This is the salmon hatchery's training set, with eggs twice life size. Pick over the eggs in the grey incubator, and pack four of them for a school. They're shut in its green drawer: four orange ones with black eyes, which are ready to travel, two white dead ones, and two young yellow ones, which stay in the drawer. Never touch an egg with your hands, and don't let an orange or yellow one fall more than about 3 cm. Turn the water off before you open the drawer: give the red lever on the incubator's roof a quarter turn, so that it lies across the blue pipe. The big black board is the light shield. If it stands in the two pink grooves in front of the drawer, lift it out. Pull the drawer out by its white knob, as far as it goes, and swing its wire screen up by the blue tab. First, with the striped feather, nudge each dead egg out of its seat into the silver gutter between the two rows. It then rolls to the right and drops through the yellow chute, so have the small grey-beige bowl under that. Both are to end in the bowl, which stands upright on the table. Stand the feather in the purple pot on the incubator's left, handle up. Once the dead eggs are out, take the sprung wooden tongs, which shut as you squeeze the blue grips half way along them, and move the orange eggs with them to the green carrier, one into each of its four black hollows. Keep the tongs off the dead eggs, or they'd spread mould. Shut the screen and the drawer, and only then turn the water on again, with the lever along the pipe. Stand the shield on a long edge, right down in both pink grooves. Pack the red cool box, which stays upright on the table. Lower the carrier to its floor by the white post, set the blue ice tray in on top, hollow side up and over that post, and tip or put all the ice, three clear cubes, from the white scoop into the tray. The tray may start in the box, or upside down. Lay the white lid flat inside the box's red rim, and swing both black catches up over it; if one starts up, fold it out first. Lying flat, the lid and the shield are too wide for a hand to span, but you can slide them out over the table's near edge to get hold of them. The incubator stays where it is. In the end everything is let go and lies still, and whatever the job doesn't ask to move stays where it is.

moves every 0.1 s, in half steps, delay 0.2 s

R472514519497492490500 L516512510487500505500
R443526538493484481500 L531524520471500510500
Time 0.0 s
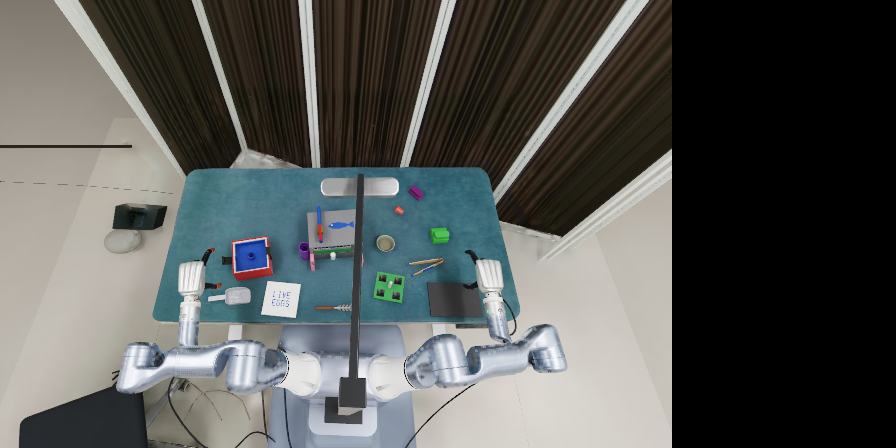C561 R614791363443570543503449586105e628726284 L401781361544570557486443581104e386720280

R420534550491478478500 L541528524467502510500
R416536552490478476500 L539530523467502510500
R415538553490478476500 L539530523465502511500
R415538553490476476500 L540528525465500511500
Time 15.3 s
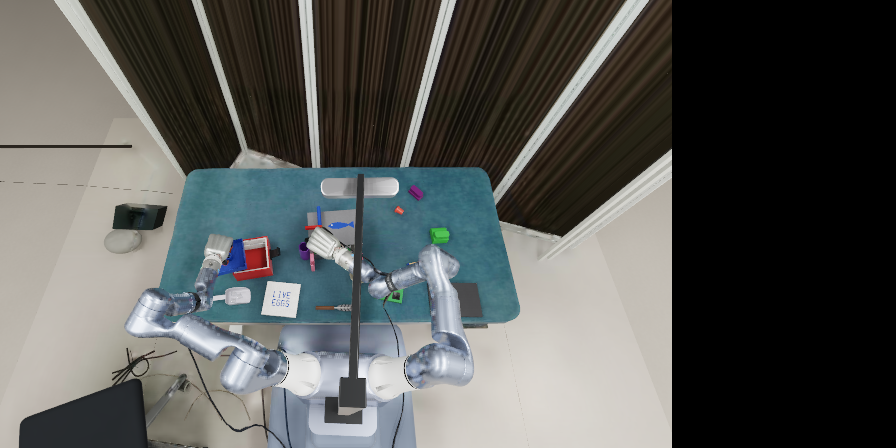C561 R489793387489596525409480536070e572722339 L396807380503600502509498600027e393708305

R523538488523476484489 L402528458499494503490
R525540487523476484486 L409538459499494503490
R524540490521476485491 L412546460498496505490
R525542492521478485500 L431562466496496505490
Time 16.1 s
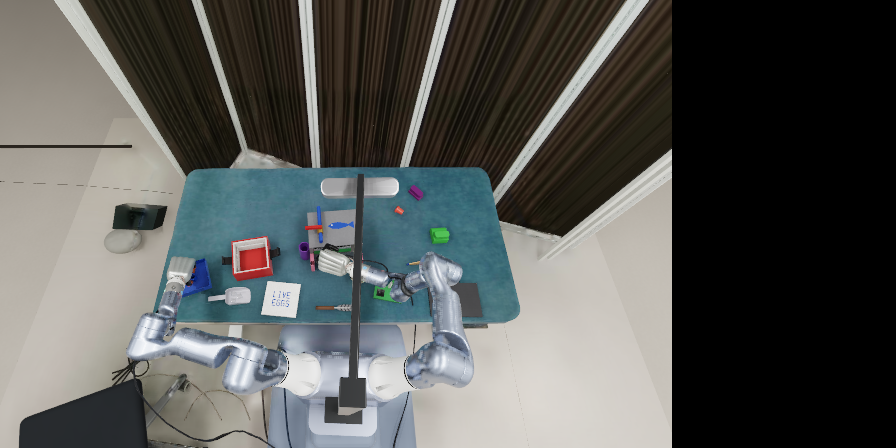C561 R498807383495585553400496497042e575731338 L364825366500600499500501600027e389725297

R507512496503496496500 L500526500
L498512501
R501504497 L500504500
R501504497 L500502500500500500529
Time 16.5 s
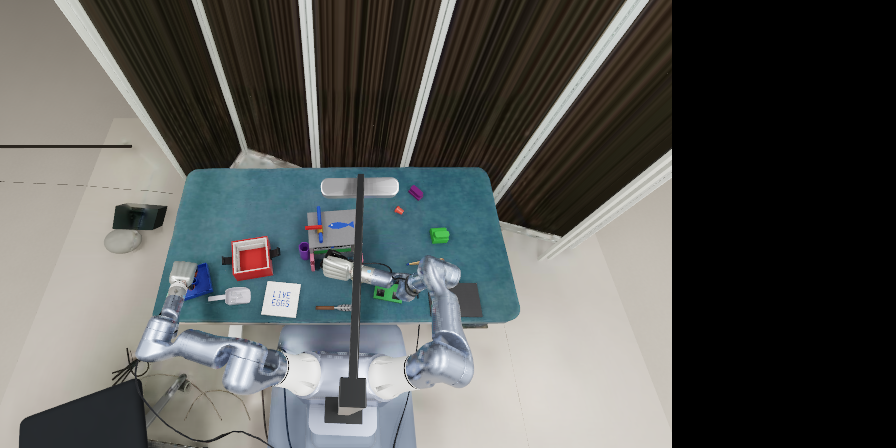C561 R500810382495582557400500491042e575733337 L365831367500600500500500600027e390731297

L500502500500500500529
L501500497500500500524
L499500498500500500506
hold
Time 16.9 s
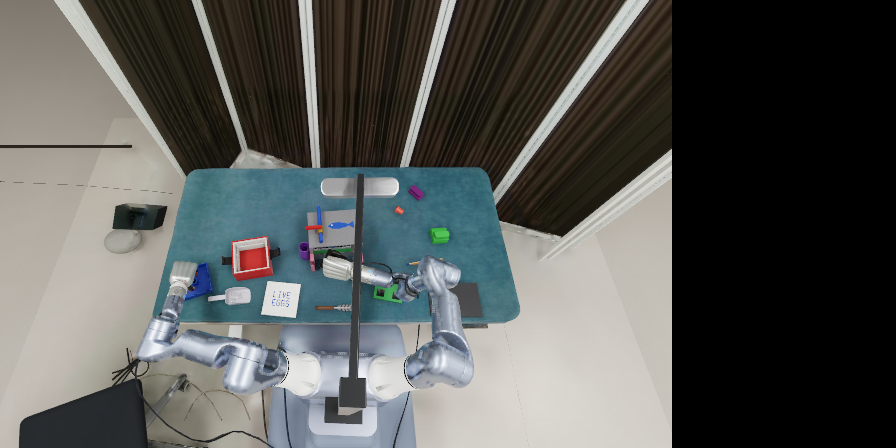C561 R500810382495582557400500491042e575733337 L365831367500600500500500600045e390731297

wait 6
L500476500
L500452500
L513436495501502497500
L531436491499504494500
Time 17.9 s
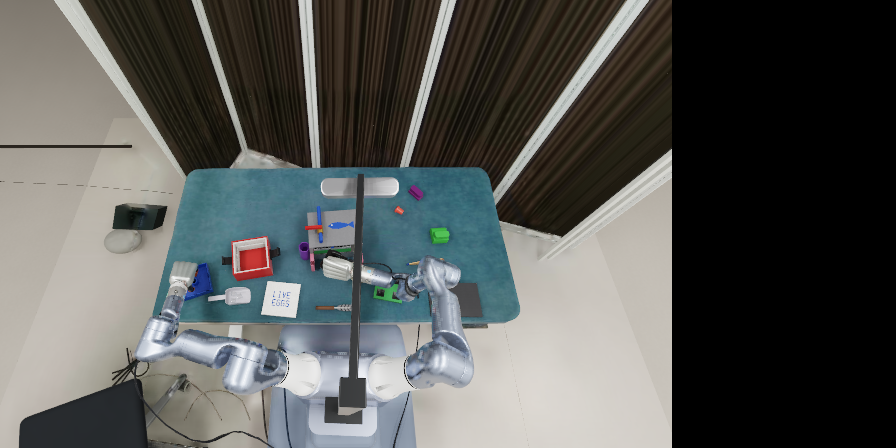C561 R500810382495582557400500491042e575733337 L365827366500600500501500600045e390727296

L563450479500508491500
L584460471501508488500
L601476464499508485511
L597478466501508488511
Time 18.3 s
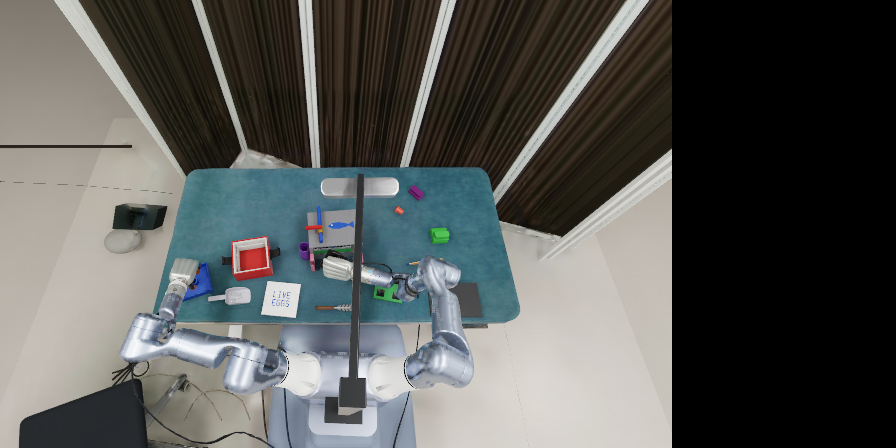C561 R500810382495582557400500491042e575733337 L377817362507600499506501600045e388715294

L601486469501508488514
L602488471500506487510
L604494476500506487514
L605498478498506487511
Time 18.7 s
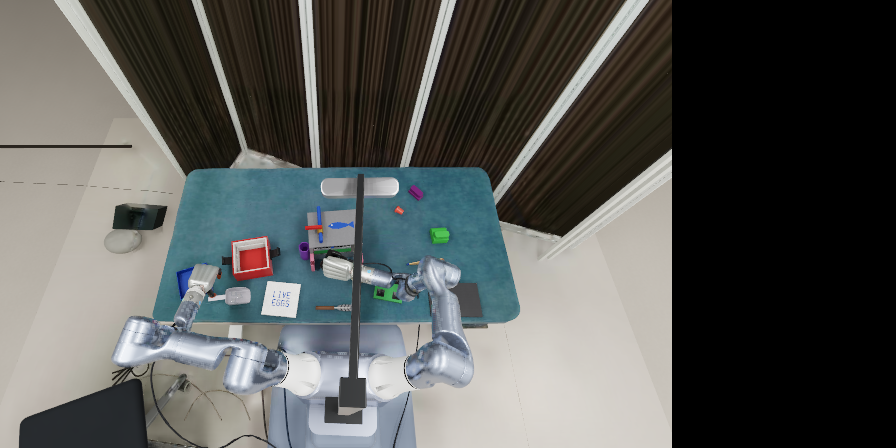C561 R500810382495582557400500491042e575733337 L398814355514599498512500599059e388711291

L608502483498508487514
L610504487497508486510
L612506490497508486513
L612506490495508487511
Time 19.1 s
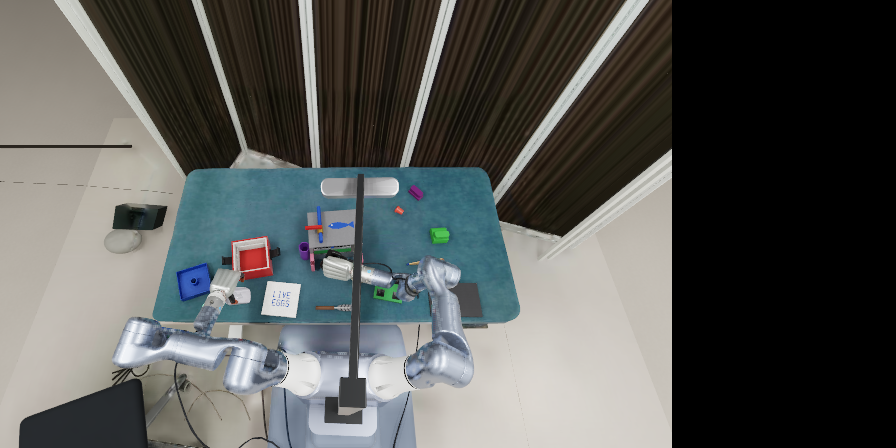C561 R500810382495582557400500491042e575733337 L419814351522597496518500598073e388713292

L613506492495508487514
L613506492497508486511
L613508492497506486513
L613508492496506488510
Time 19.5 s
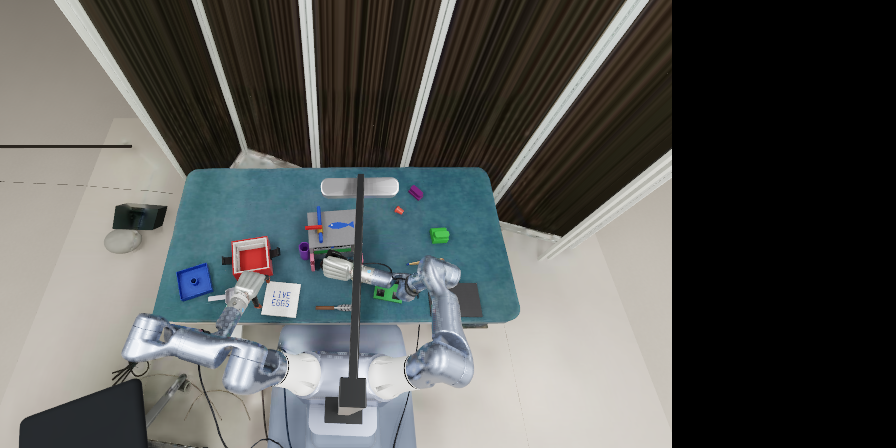C561 R500810382495582557400500491042e575733337 L441816349529595492524501597088e389722297

L614508491495508487510
L614508491497508486507
L612510490497508486505
L614512489495508487500
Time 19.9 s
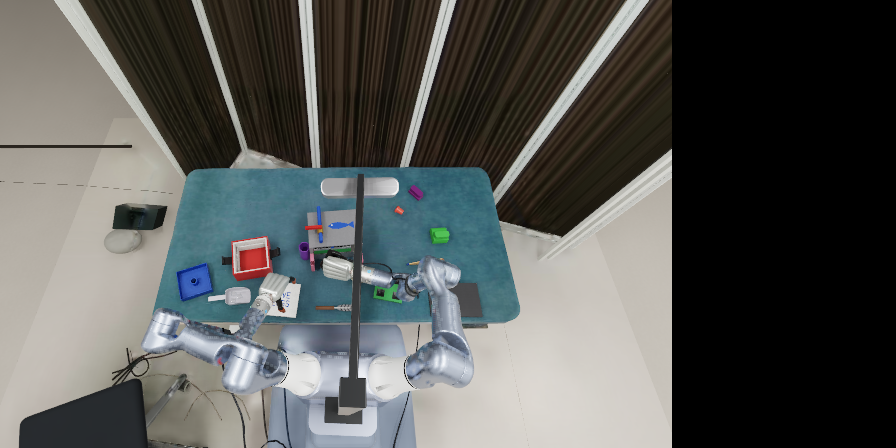C561 R500810382495582557400500491042e575733337 L463819347536593488529501596098e394735304

L610522491495510487500
L605530491497510486500
L572542492499508489500
L542548494498506492500
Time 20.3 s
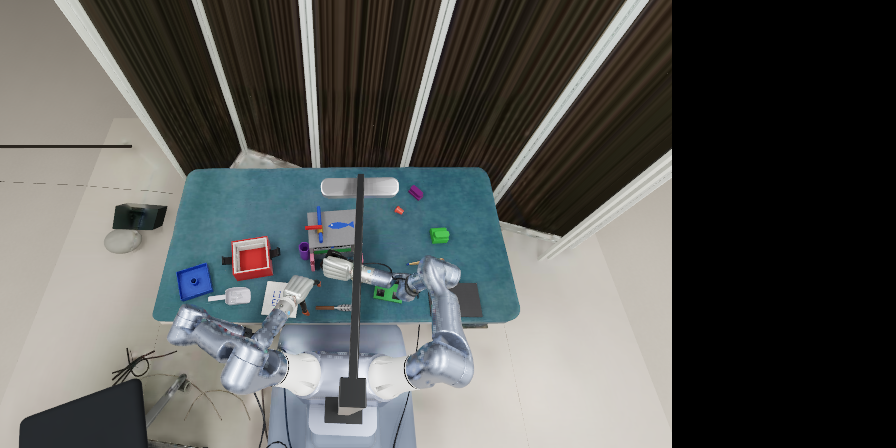C561 R500810382495582557400500491042e575733337 L485823345543589483535500594099e402748309

L515530499
L507508496
hold
hold
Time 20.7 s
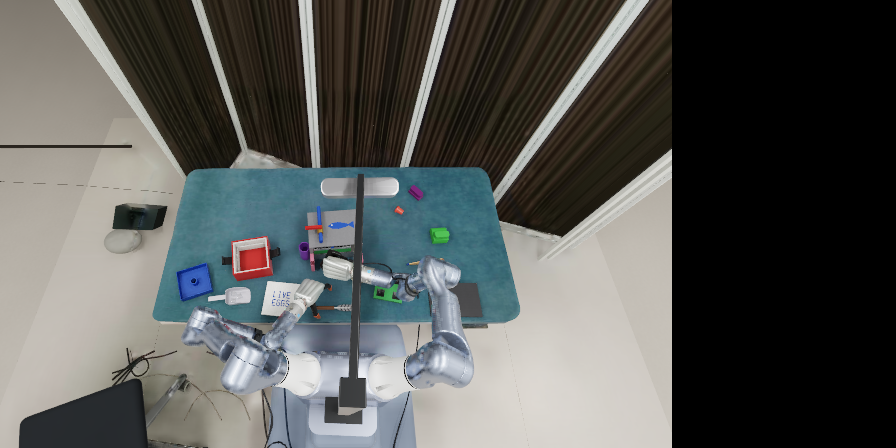C561 R500810382495582557400500491042e575733337 L490829345546587482537500593099e407755309

hold
L502506499
L502512499
L499510498
L499510498
L500514500
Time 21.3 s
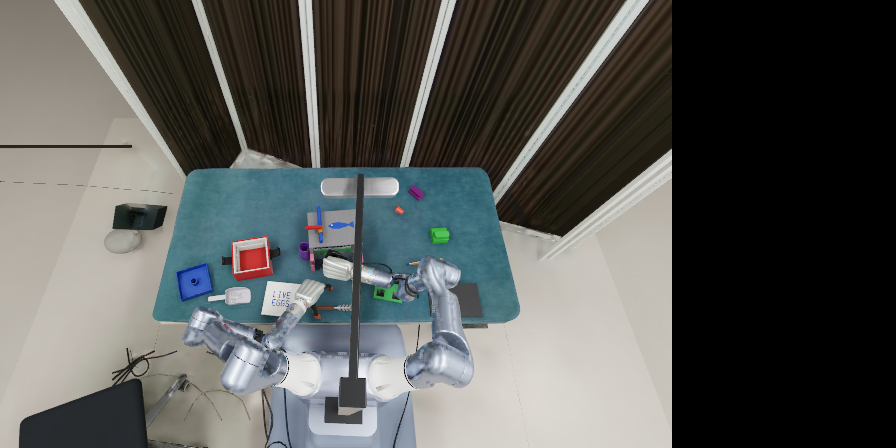C561 R500810382495582557400500491042e575733337 L490830345546587482538500593099e408755309

L500512500
L500506500
L499506498
L499504498500500500488
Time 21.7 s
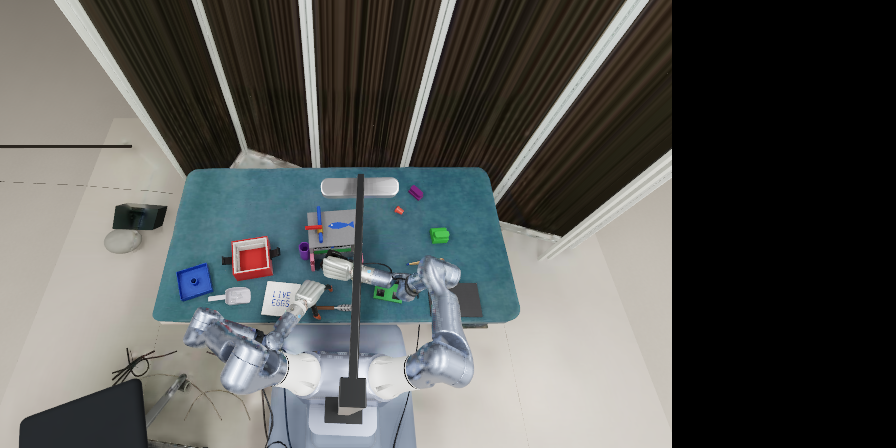C561 R500810382495582557400500491042e575733337 L491832345546587482538500593099e408756309

L499502498500500500488
L500500500500500500478
L500500500500500500484
L500500500500500500478
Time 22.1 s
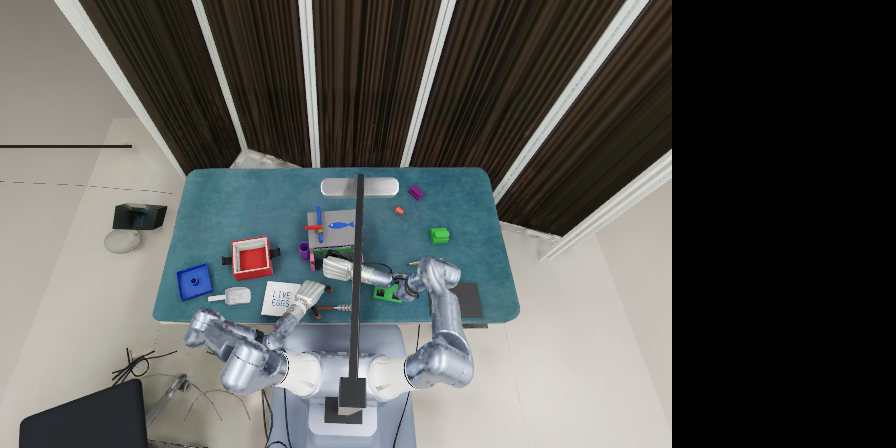C561 R500810382495582557400500491042e575733337 L491833345546587482538499593082e408756309

L500500500500500500486
L500502500500500500481
L500504500500500500488
L498504501498500501484
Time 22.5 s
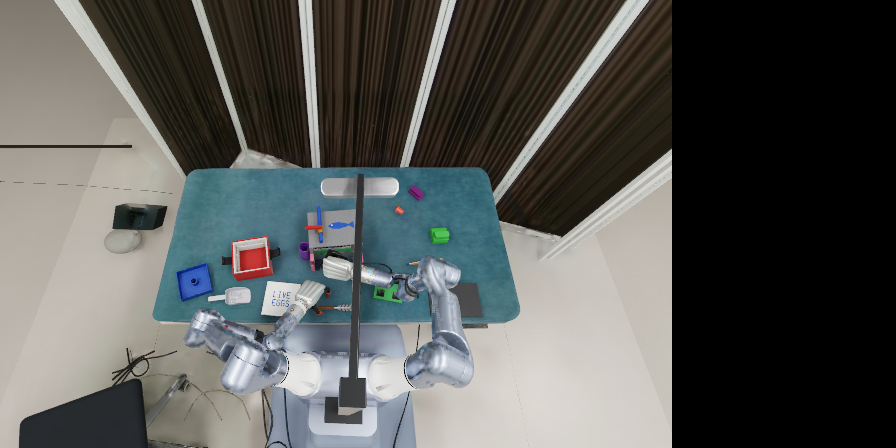C561 R500810382495582557400500491042e575733337 L491833345546587482538499593051e408756309

L499504498498500501490
L500506500
L500506500
L498506501
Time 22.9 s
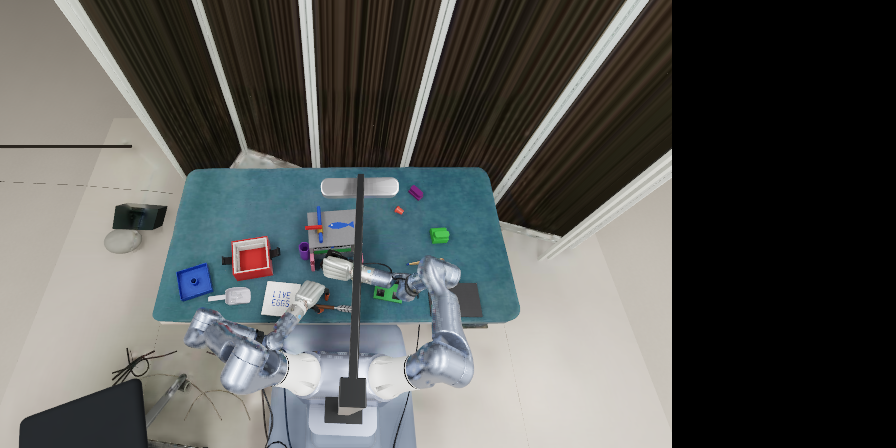C561 R500810382495582557400500491042e575733337 L490834344546587481538500593034e408757309

L500508500
L499510498
L500500500
L500500500500500500500
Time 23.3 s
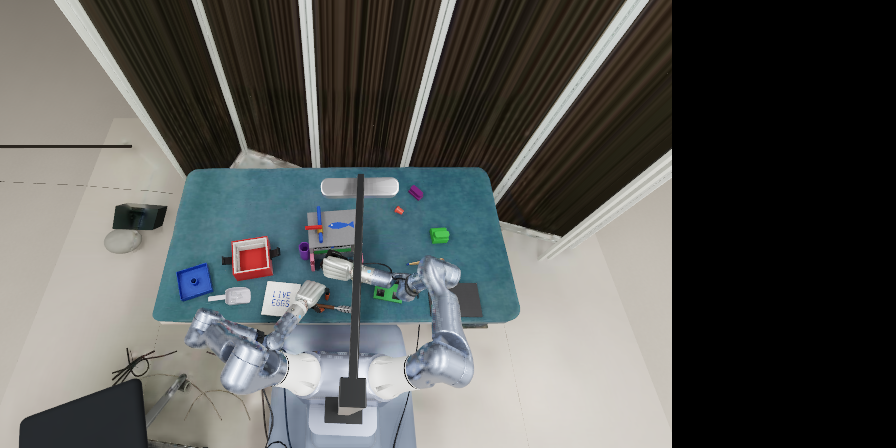C561 R500810382495582557400500491042e575733337 L491834345546587482538499593033e409757309

hold
hold
hold
hold
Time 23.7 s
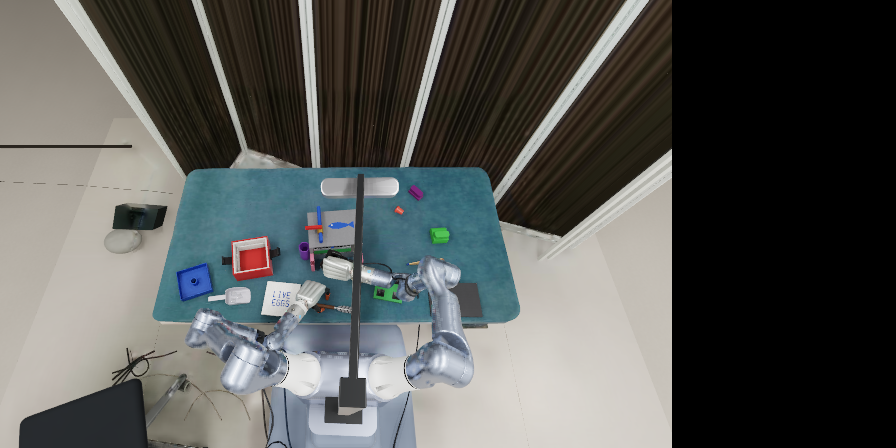C561 R500810382495582557400500491042e575733337 L491834345546587482538499593033e409757309

L496502497498500501491
L494502496498500501491
L495504498498500501490
L499502498500500500495
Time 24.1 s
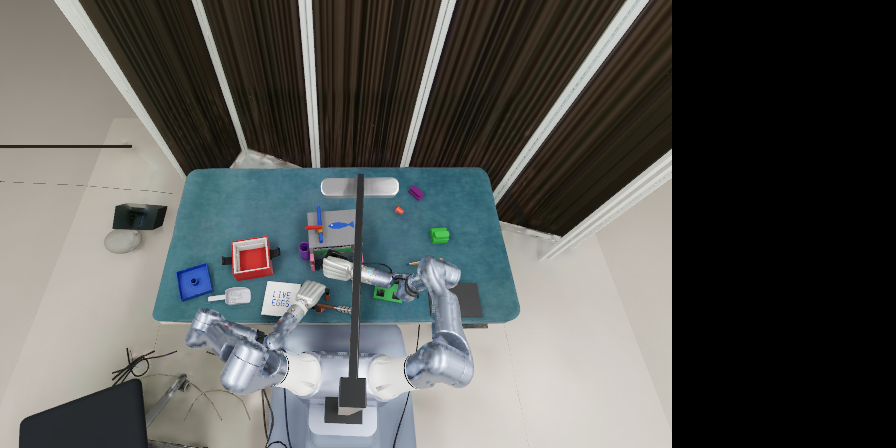C561 R500810382495582557400500491042e575733337 L491834345546587482538500593024e409757309

hold
L500502500
L498504501500498500494
L498506501500500500494
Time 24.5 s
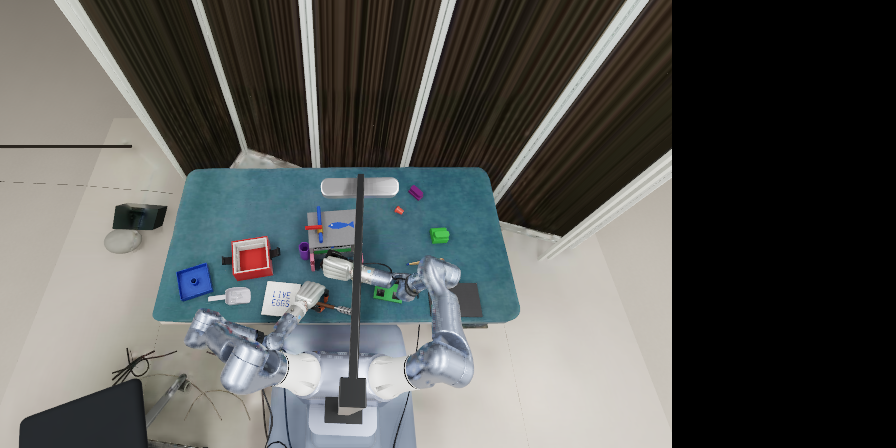C561 R500810382495582557400500491042e575733337 L491834344546587481538500593018e409757308

L498504501498500501488
L497504499498500501490
L497502499500500500492
L497502499501500502492
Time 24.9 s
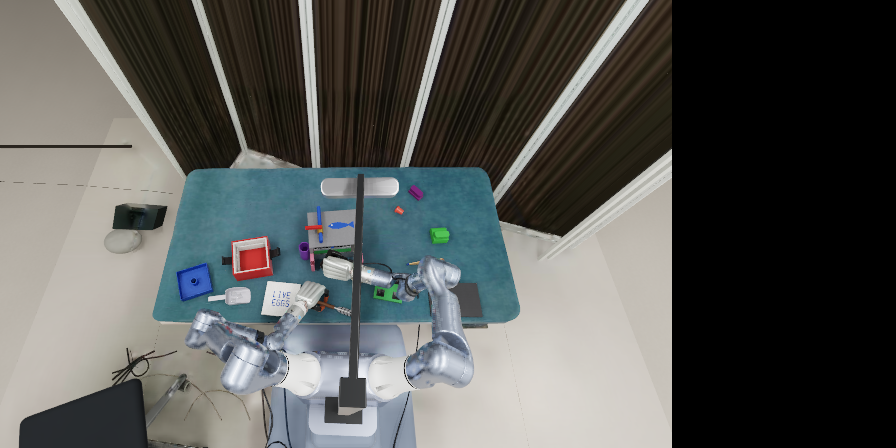C561 R500810382495582557400500491042e575733337 L491835345547586481538500593012e409757308

L497502499499500503492
L497488499
L497474499
L499478503
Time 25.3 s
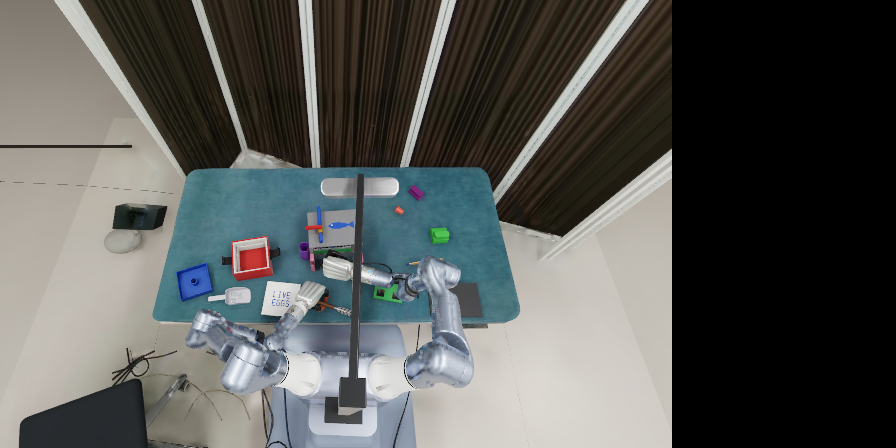C561 R500810382495582557400500491042e575733337 L490834344546587481538501593012e409757308

L500490504
hold
hold
hold
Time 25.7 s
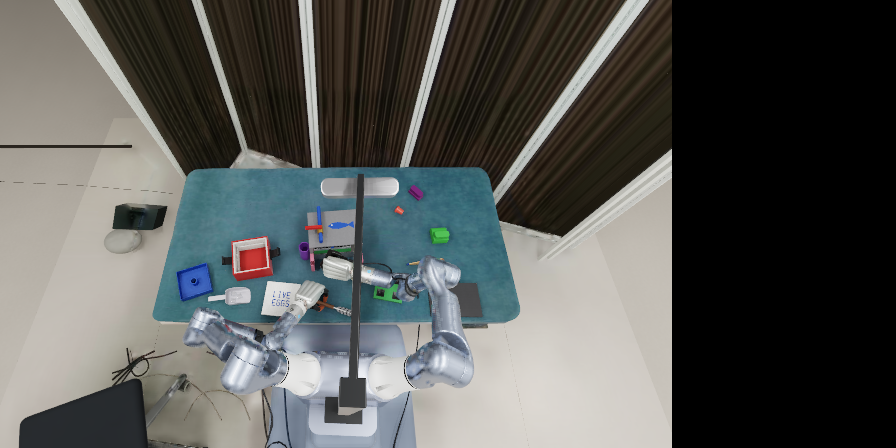C561 R500810382495582557400500491042e575733337 L490832344546587481538501593012e408755309

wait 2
R498514510 L492474502504496500492
R496528518502502499500 L484446504509494500492
R497536524 L450438508515486503492
R497536524 L420444510522480507492
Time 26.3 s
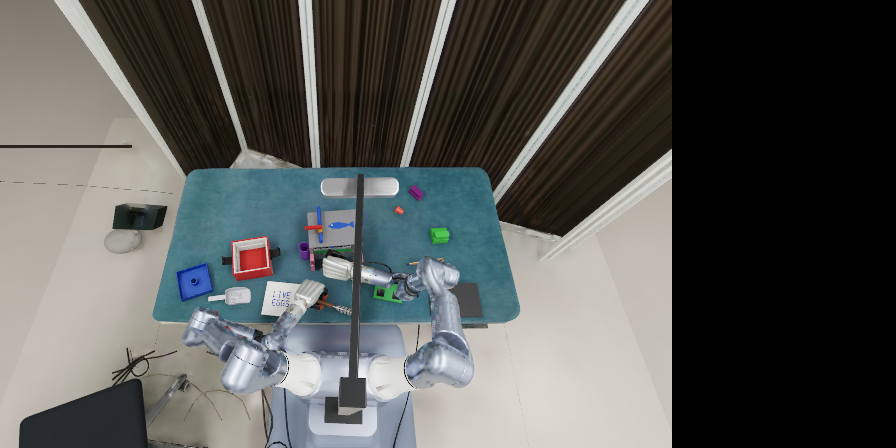C561 R499813384495582557400500491042e574736336 L489826345546587485536497593012e405754307

R499520516 L402456510522478507492
R501506506 L400462511522480507492
R500500500501498502468 L396468512522482507492
R500500500501500502468 L398468512522482507492
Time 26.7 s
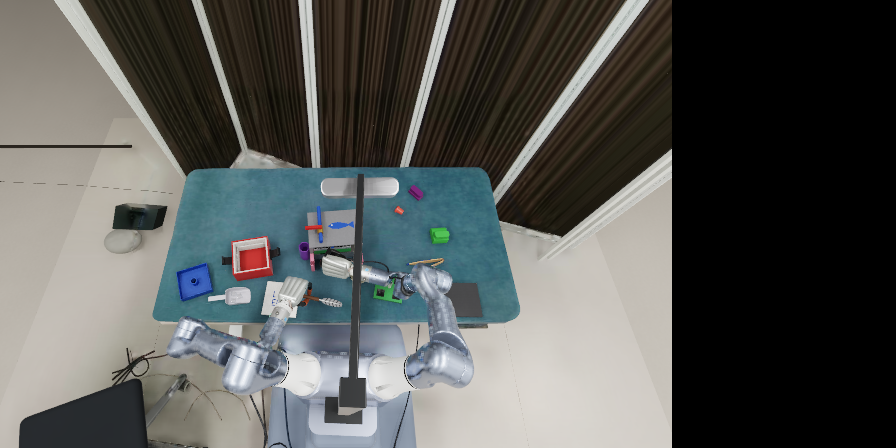C561 R499818387496582557400501492042e571741335 L471816347543590504523485596012e398750299

R501498502502500499490 L394470512522482509492
R501498502500500500494 L395470511522482507492
R501500502500500500494 L395472509522482507492
R501500502500500500494 L395472509520482508492
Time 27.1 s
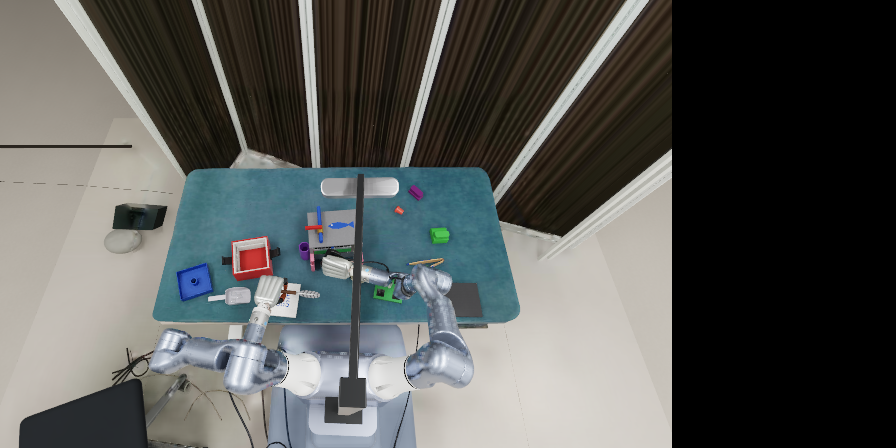C561 R499818387495582557400500491018e571741335 L451809350538590523512470595012e392744290

R501498502 L395472509520482508492
L395470511522482507492
L395470511522482509492
L397470510521482510492
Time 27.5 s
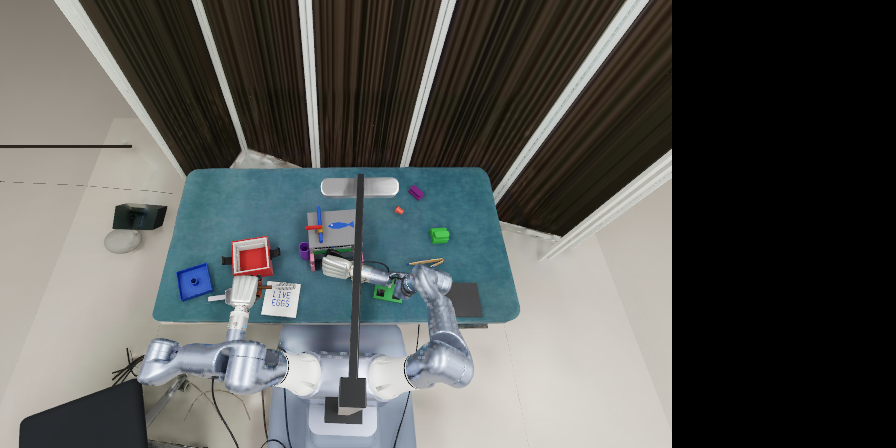C561 R499818387495582557400500491018e571741335 L430803352530586541501457590012e390739283

L397470510520482508492
L396468512522482507492
L398470512520482508492
L402472510519482506492
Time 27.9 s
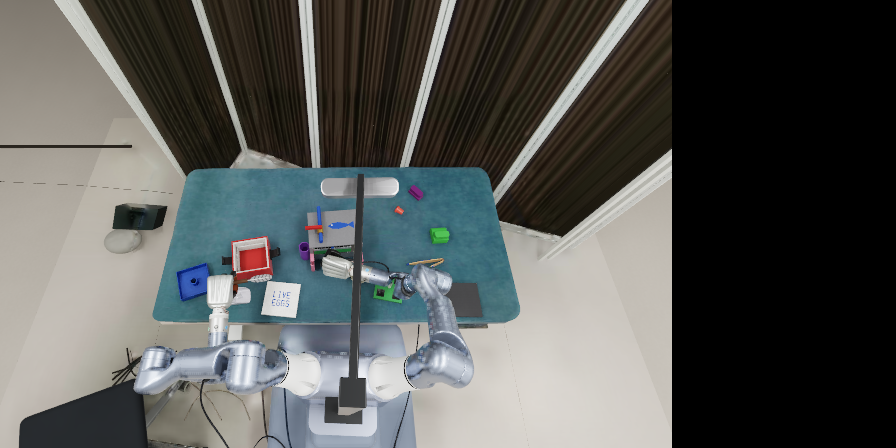C561 R499818387495582557400500491018e571741335 L409797355520580556493444582012e389738279

L442486505511490503492
L479496499
hold
hold
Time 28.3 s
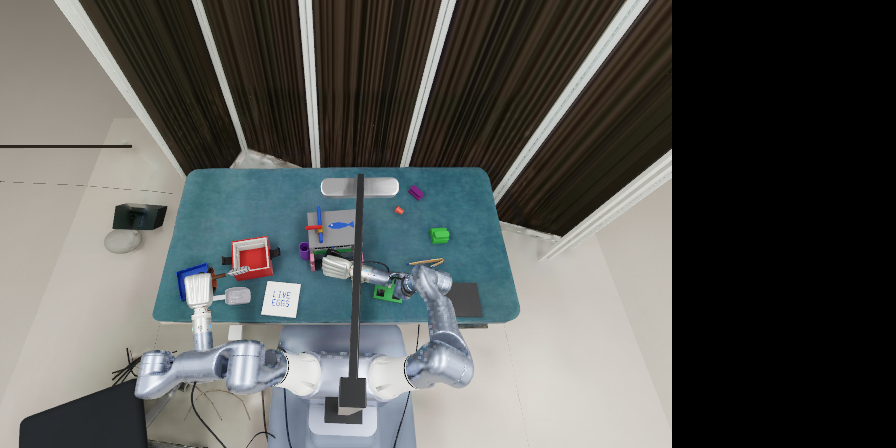C561 R499818387495582557400500491018e572741335 L397793356513576564489437577012e389738277

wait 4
R502500472
R505500444
R507500425
R506500420
R506500419
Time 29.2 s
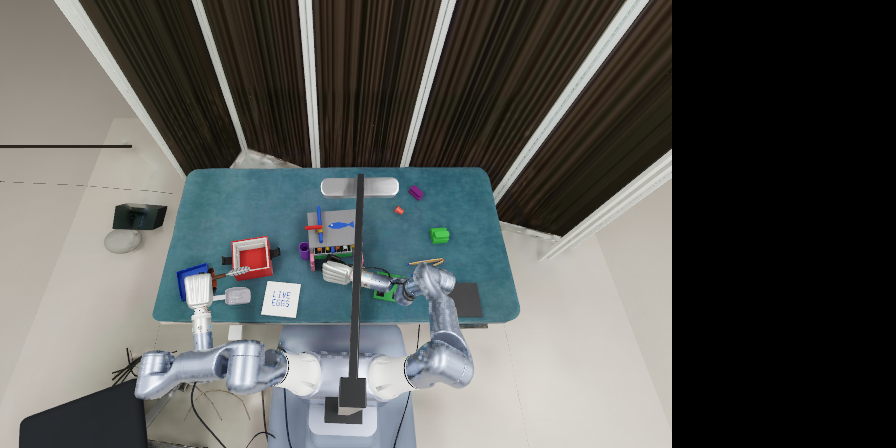C561 R500818378496581559400501491018e575740335 L397793356513576564489437577012e389738277

R506500419
R505500430
R504500442
R502500468
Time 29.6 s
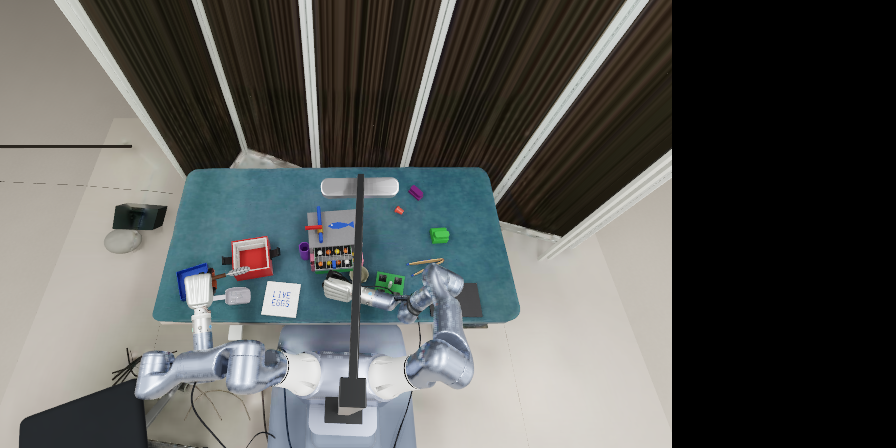C561 R501818363496581559400502491018e579741333 L397793356513576564489437577012e389738277

R500500487
hold
hold
R501500479
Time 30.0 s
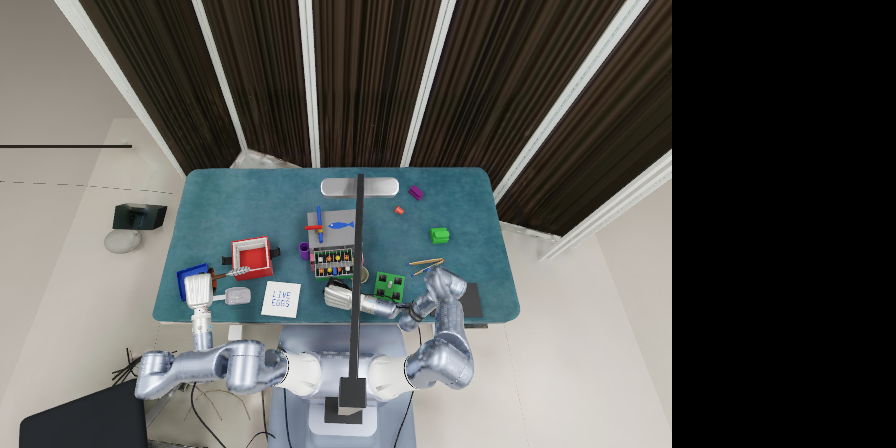C561 R501818359496581558400501491018e581743332 L397793356513576564489437577012e389738277

R501500463
R501500463
R501500470
R501498484
R501498493
